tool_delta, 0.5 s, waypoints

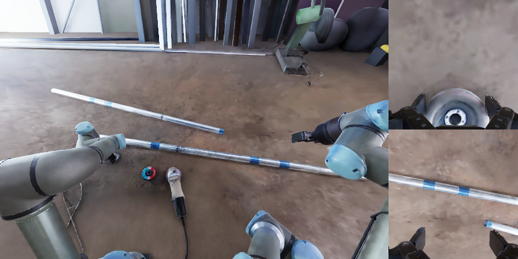R 439 540 427, -1 88 47, -100 -1 -1, 87. L -550 946 580, 0 100 0, -97 0 25, 83. Camera 971, 0 74 67, 100 0 0

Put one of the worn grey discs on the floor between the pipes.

L411454453500500500460
